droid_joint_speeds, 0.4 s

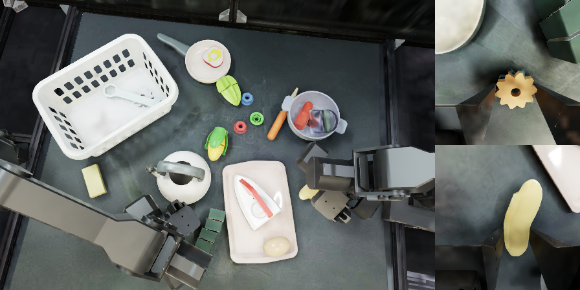R joints 10 85 35 -34 6 -55, 13 -250 23, 10 10 -99, 55 82 14, 29. L joints -30 124 92 -58 0 -63, -149 94 16, 0 0 -100, -75 -66 0, 49. Camera -115 -6 712, 27 1 -96, 10 -100 2

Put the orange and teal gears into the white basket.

[0.00, 0.00, 0.00, 0.00, 0.00, 0.00, 0.49, 0.00, 0.00, 0.01, 0.00, 0.00, 0.00, 0.63]
